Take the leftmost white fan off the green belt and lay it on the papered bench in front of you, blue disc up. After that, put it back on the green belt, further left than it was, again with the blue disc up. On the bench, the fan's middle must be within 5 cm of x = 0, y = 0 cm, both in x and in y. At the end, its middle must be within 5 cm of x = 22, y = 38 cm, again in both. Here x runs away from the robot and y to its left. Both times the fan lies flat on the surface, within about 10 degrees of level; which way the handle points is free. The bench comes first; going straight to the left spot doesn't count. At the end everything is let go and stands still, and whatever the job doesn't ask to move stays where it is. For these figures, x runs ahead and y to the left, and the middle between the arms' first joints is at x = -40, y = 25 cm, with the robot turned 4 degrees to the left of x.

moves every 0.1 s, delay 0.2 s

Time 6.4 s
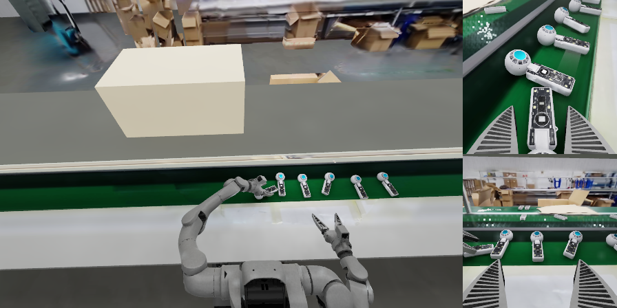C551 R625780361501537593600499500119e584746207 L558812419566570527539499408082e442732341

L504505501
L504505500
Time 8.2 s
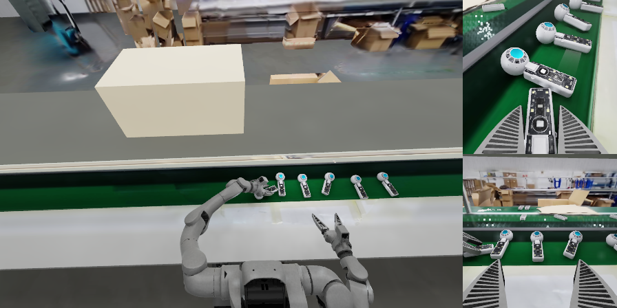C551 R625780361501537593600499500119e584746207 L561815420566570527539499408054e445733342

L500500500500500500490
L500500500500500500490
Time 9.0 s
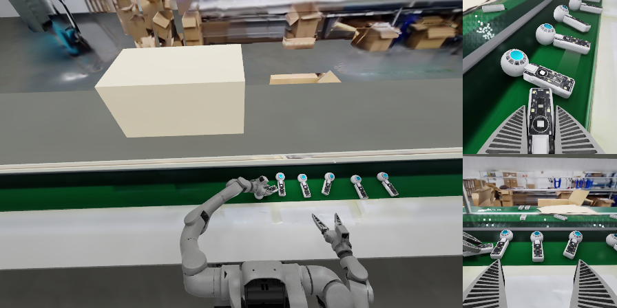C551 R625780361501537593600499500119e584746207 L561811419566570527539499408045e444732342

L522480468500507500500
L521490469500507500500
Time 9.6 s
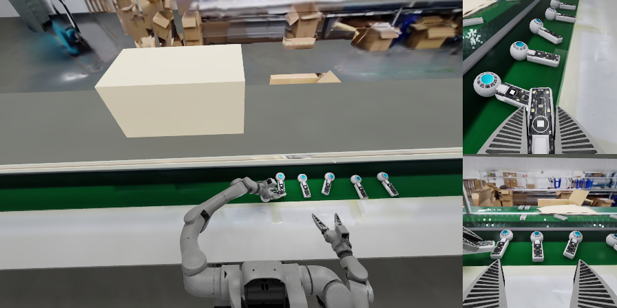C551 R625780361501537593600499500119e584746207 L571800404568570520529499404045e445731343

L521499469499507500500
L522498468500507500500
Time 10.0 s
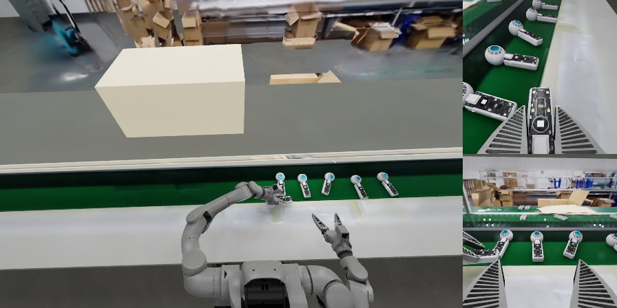C551 R625780361501537593600499500119e584746207 L579801391570570513520499402045e448732343

L521500467500507499500
L521500468500507500500
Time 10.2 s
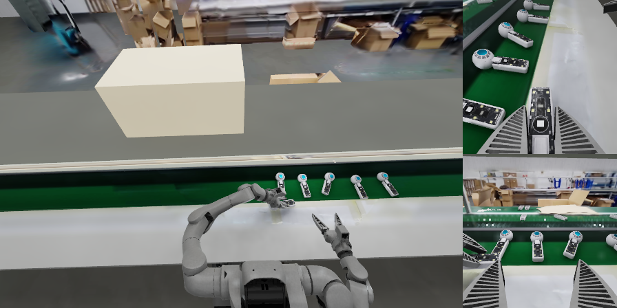C551 R625780361501537593600499500119e584746207 L583800386570571510516499401045e450733343

L521503471500506500500
L518507474500505499500
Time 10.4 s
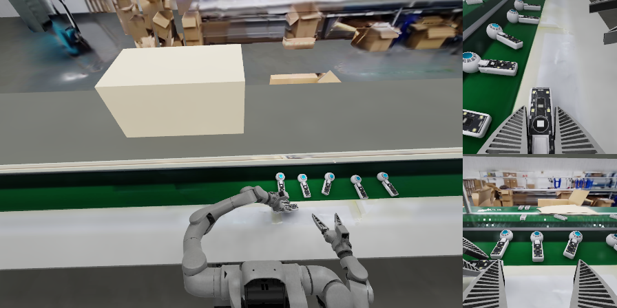C551 R625780361501537593600499500119e584746207 L587801379571570507511499401045e451734343

L515508478500504499500
L513505482500503499500
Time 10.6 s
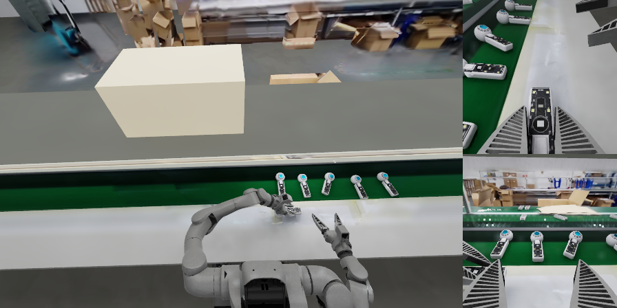C551 R625780361501537593600499500119e584746207 L591802374571571504507499400045e454734343

L509507489
L506510495
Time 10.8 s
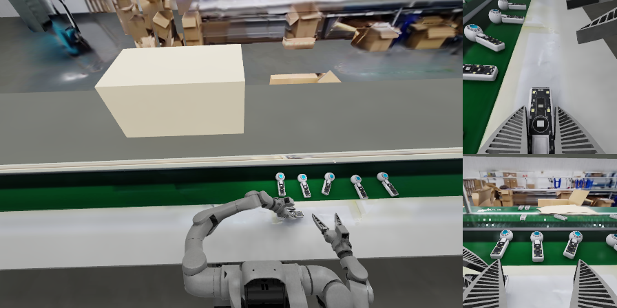C551 R625780361501537593600499500119e584746207 L593804370571570502505499400045e455735343

L504510497
L503508498
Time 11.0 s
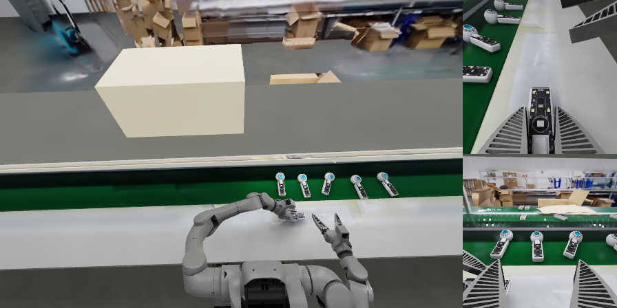C551 R625780361501537593600499500119e584746207 L594806368571570502504499400045e456736342

L502506498
L502505499
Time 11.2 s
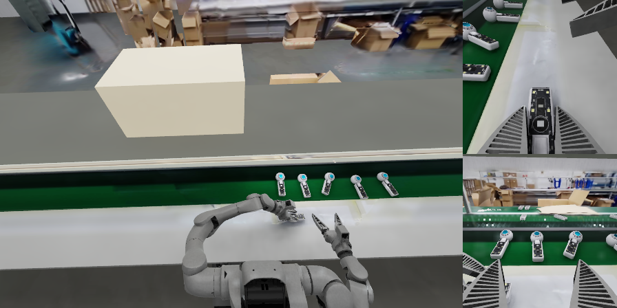C551 R625780361501537593600499500119e584746207 L595808368571570502504499400045e456737342

L502506499
L502506499
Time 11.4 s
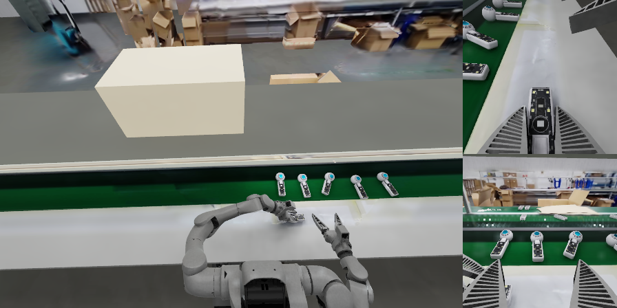C551 R625780361501537593600499500119e584746207 L595809367571570502504499400045e457738342

L503505498
L503503499
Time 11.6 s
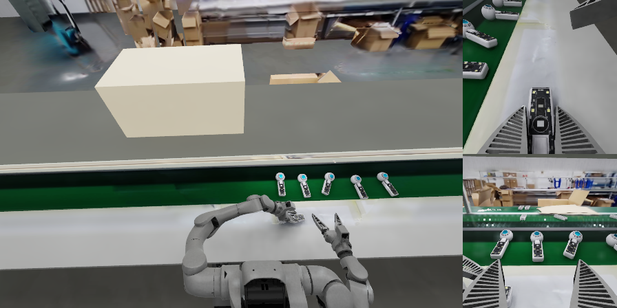C551 R625780361501537593600499500119e584746207 L595810367571570502504499400045e457738341

L502501499
hold
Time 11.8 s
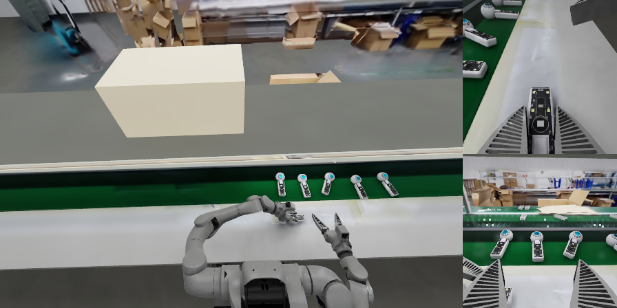C551 R625780361501537593600499500119e584746207 L595811367571570502504499400045e457739341

hold
hold
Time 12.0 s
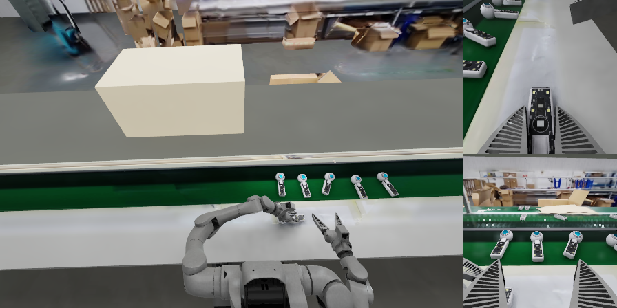C551 R625780361501537593600499500119e584746207 L595812367571570502504499400045e457739341

L501499500500500500539
L501499500500500500539
L501500500500500500523
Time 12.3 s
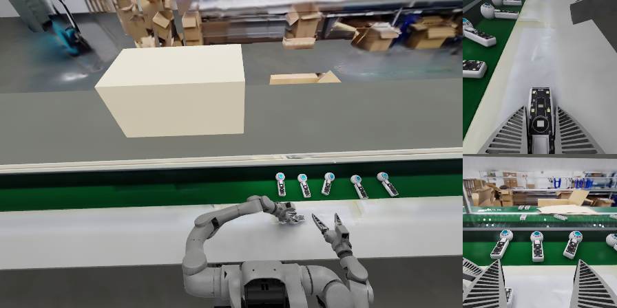C551 R625780361501537593600499500119e584746207 L595812367571570502504499400053e457739341

hold
hold
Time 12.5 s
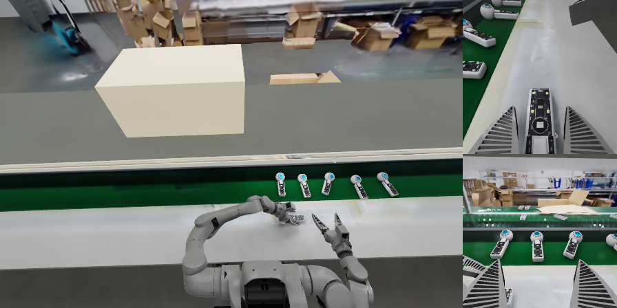C551 R625780361501537593600499500119e584746207 L596811367571570502504499400081e457739341

hold
hold
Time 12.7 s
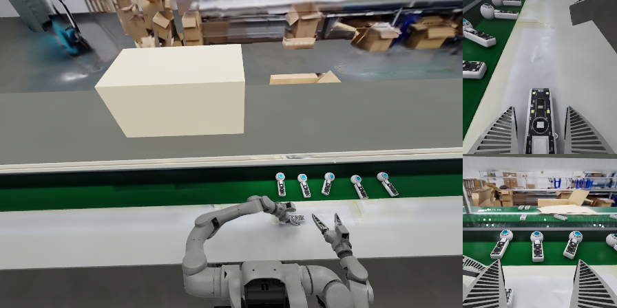C551 R625780361501537593600499500119e584746207 L596811367571570502504499400082e457739341

L486481500
L473461499
L478474501
L490495500
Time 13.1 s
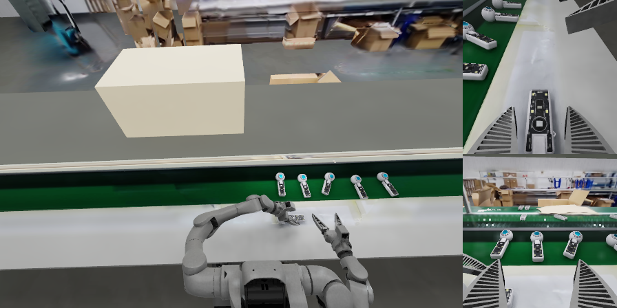C551 R625780361501537593600499500119e584746207 L593806366572570501504498400082e454738341

L497501498
L499501498
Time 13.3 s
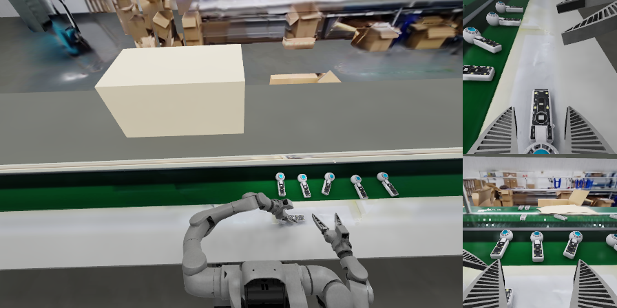C551 R625780361501537593600499500119e584746207 L589802367572570502504499400082e451736342

L499501499
L499501499
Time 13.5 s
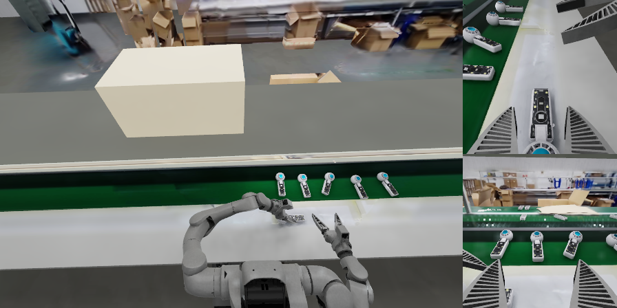C551 R625780361501537593600499500119e584746207 L589802367571570502504499400082e451736342

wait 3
L504510499
L508517499
L511516500
L508508501501501499500
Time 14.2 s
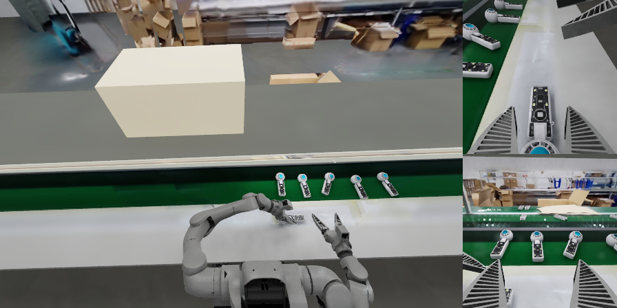C551 R625780361501537593600499500119e584746207 L589805366571571502504499400082e451737342

L507507501
L507508501
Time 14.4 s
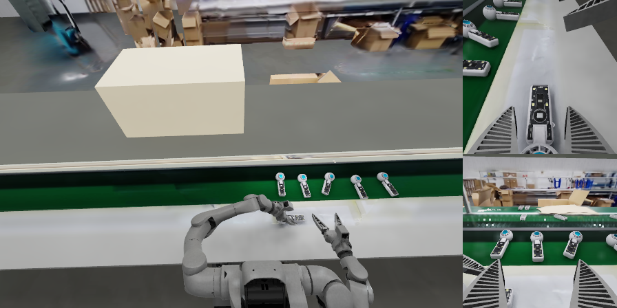C551 R625780361501537593600499500119e584746207 L591808366571570501503499400082e453738341

L507507500
L506506500
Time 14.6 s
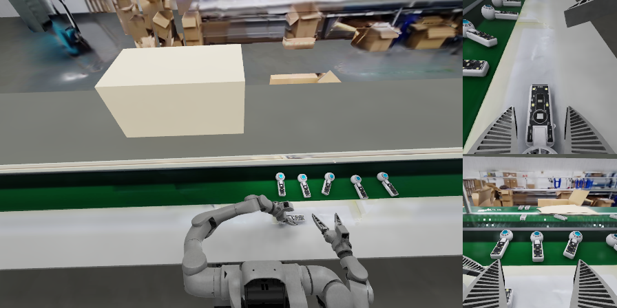C551 R625780361501537593600499500119e584746207 L592810366571570501503499400082e454738341

L505505500
L505504500
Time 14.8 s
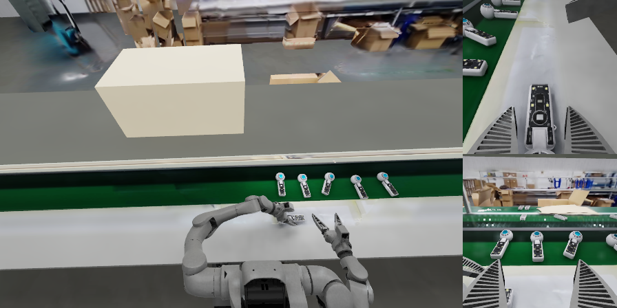C551 R625780361501537593600499500119e584746207 L593811366571570501503499400082e455738341

L505504500
L505504500
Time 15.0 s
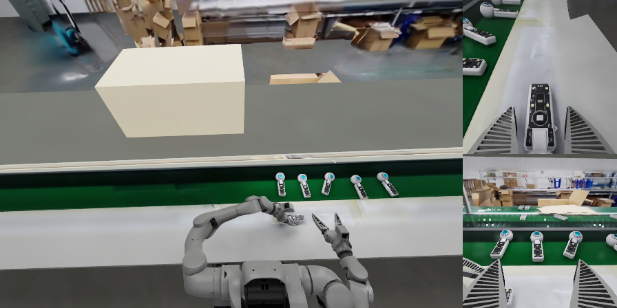C551 R625780361501537593600499500119e584746207 L593812366571570501503499400082e455739341

L505504500
L504502500
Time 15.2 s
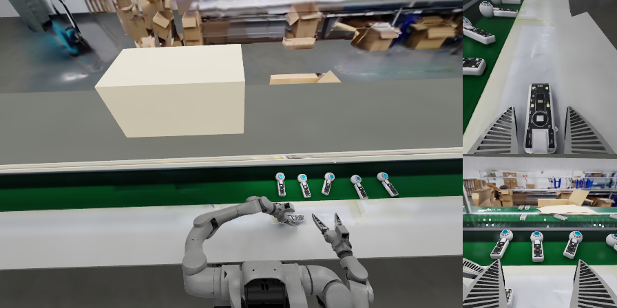C551 R625780361501537593600499500119e584746207 L594813366571570501503499400082e456739341

L503500500
L502499500
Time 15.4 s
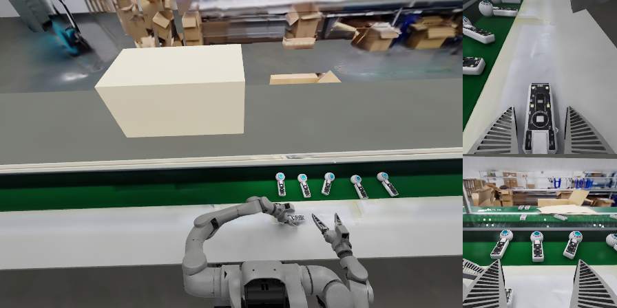C551 R625780361501537593600499500119e584746207 L594814367571570501503499400082e456739341

L502499500
L502499500
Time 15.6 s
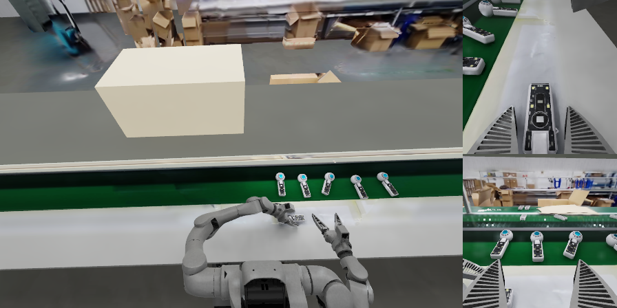C551 R625780361501537593600499500119e584746207 L595814367571570501503499400082e456739341

L502499500
hold
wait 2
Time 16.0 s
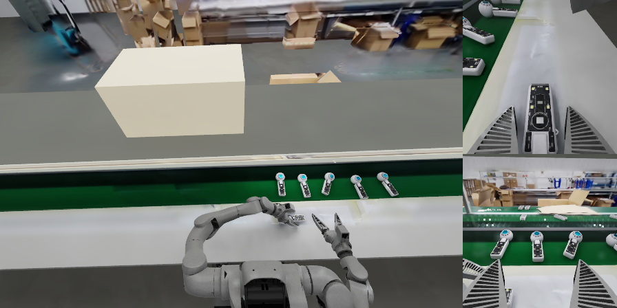C551 R625780361501537593600499500119e584746207 L595814366571570501503499400082e457739341

hold
L500500500500501500495
L500500500500501500495
L500499501500500500490
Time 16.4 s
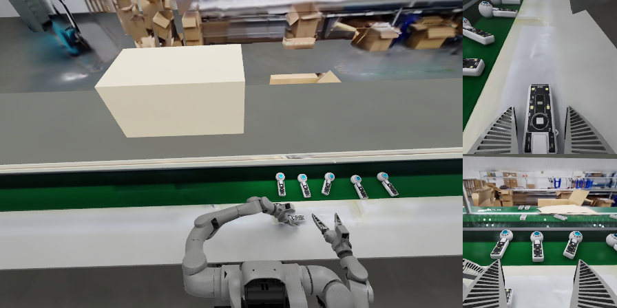C551 R625780361501537593600499500119e584746207 L595814366571570501503499400081e457739341

L500499501500500500490
L500500501500500501490
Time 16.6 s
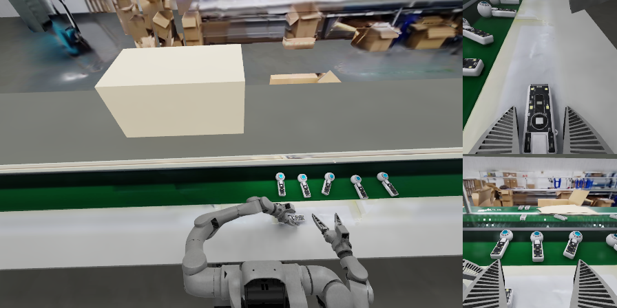C551 R625780361501537593600499500119e584746207 L595814366571570501502499400075e457739341

L500500500500500501490
L499500499500500500490
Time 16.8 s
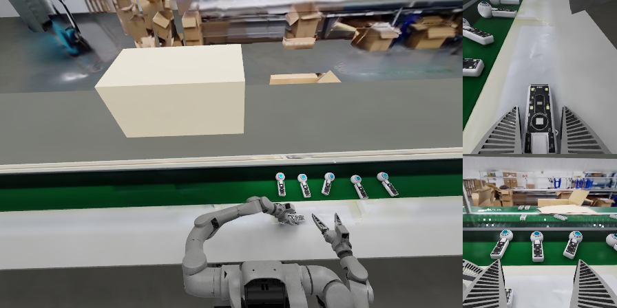C551 R625780361501537593600499500119e584746207 L595814366571570501502499400067e457739341

L499501499500500500490
L500501499500500500490
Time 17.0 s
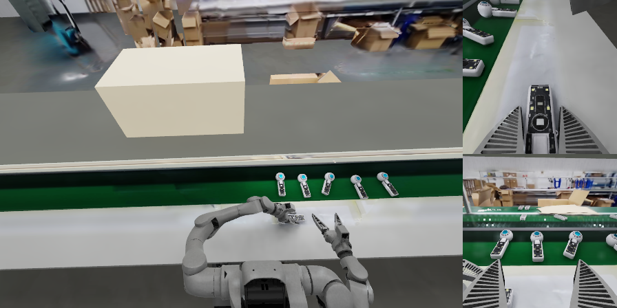C551 R625780361501537593600499500119e584746207 L595814367571570501502499400058e457739341

L500500500500500500490
L500500499500500500490
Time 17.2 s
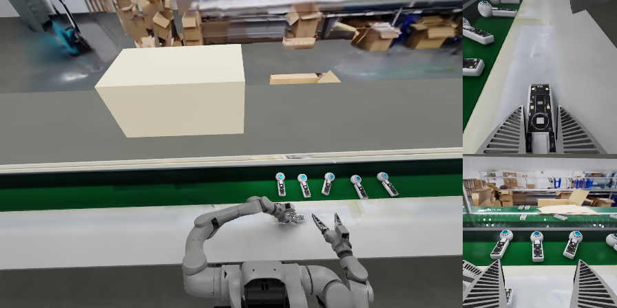C551 R625780361501537593600499500119e584746207 L595814367571570501502499400051e457739341

L500500499500500500495
L500500499500500500495
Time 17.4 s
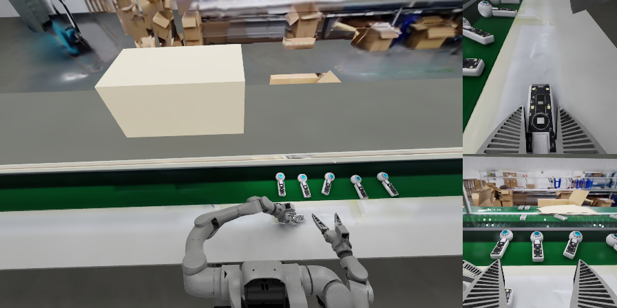C551 R625780361501537593600499500119e584746207 L595814367571570501502499400050e457739341

L497484502500500500495
L493468505500500500505
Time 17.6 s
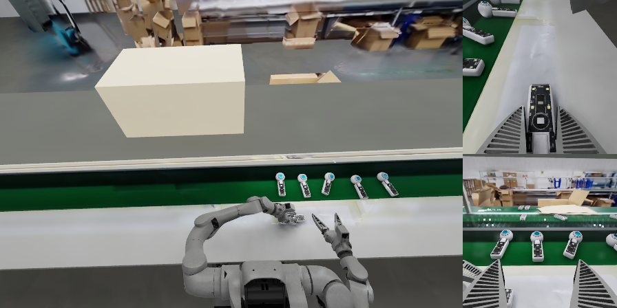C551 R625780361501537593600499500119e584746207 L595814367571570501502500400050e457739341

L483471514
L474482519500498500500
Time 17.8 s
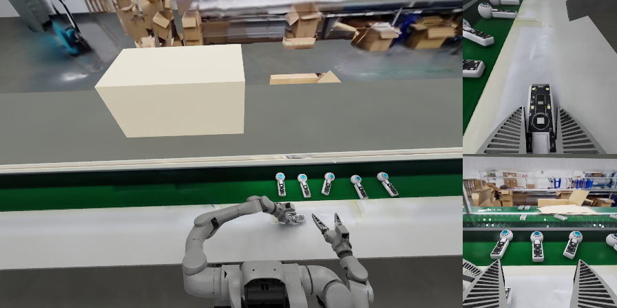C551 R625780361501537593600499500119e584746207 L594810367571570501502499400050e456738341

L470487523500497501500
L470493522500496501500
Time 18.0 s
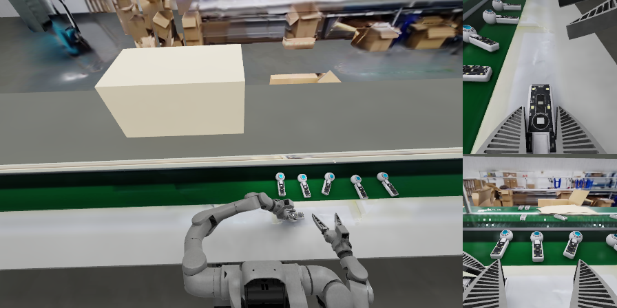C551 R625780361501537593600499500119e584746207 L591805369572570501503499400050e453735342

L469497523500495500500
L468500522500495500500
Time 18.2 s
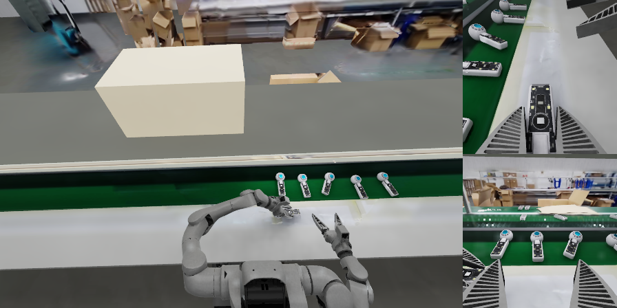C551 R625780361501537593600499500119e584746207 L585802373571570503505499400050e448734342

L468501521500495500500
L469500522500494500500
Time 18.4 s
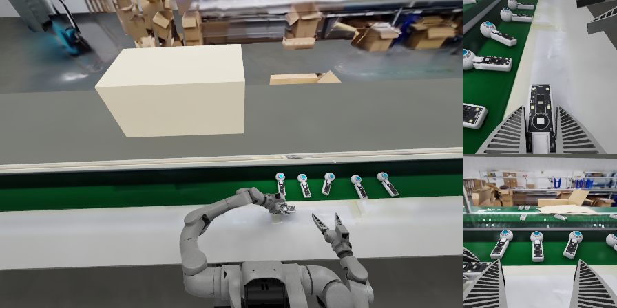C551 R625780361501537593600499500119e584746207 L579802378571570505508499400050e444733342

L469500521500494500500
L481500513500497500500
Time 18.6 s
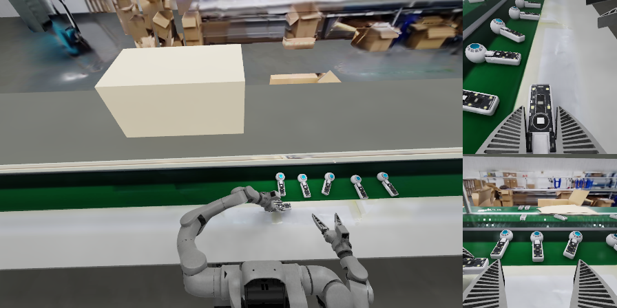C551 R625780361501537593600499500119e584746207 L573802382571570508512499401050e439733340

L481500513500497500500
L475499518500495500500
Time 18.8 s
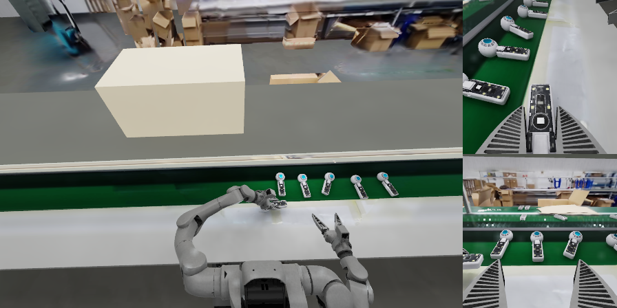C551 R625780361501537593600499500119e584746207 L567802386570570511516499401050e435732339

L470499522500494500500
L482500513500497500500
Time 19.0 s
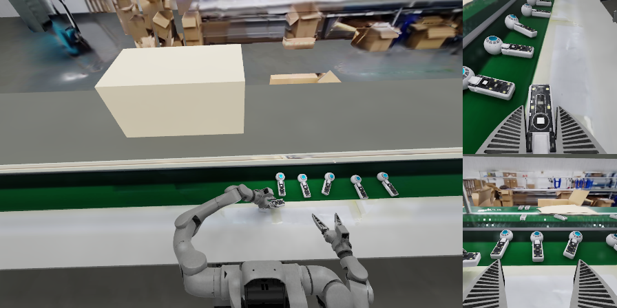C551 R625780361501537593600499500119e584746207 L563802389570570512518499402050e433732338

L482500513500497499500e490503493
L475499519500495499500e487503491
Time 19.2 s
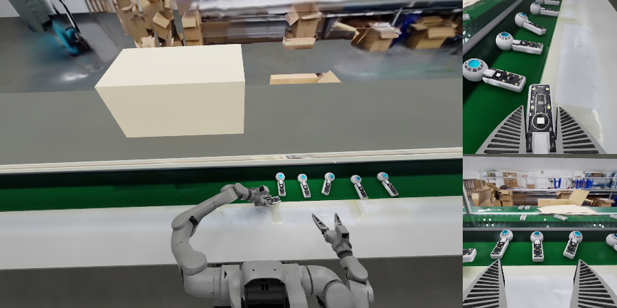C551 R625780361501537593600499500119e584746207 L558802392569571515522499402050e430732337

L468502522500494500500
L468502522500495501500
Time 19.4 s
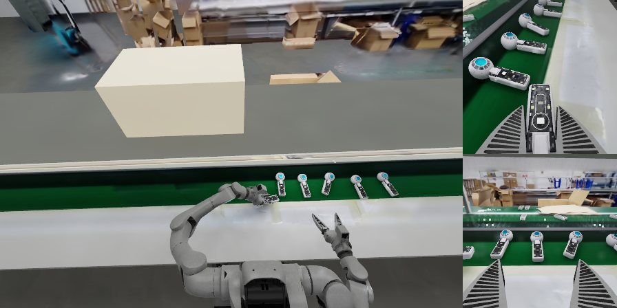C551 R625780361501537593600499500119e584746207 L555801395570570516524499403050e428732335

L468501523500494501500
L468499524501494500500
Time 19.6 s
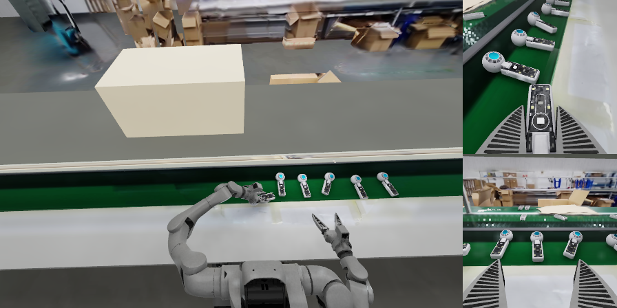C551 R625780361501537593600499500119e584746207 L548802399569570519528499404050e425731334

L468500523500494500500
L468501522500494500500
